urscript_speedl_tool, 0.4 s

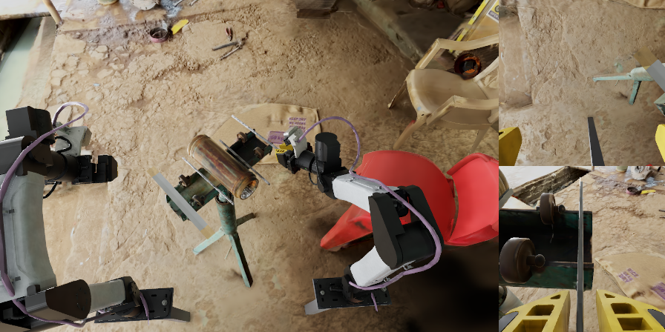R 92 742 508, -69 36 63, 67 0 74, 18. L -396 591 342, -2 91 42, 100 0 7, 94. Camera 1583, -1 86 52, 100 1 0

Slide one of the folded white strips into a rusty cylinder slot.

speedl(in_tool([0.000, 0.000, 0.029, 0.00, 0.00, 0.00]), a=5) # right
rq_move(206) # right
speedl(in_tool([0.000, 0.000, 0.000, 0.00, 0.00, 0.00]), a=5) # left
rq_move(0) # left
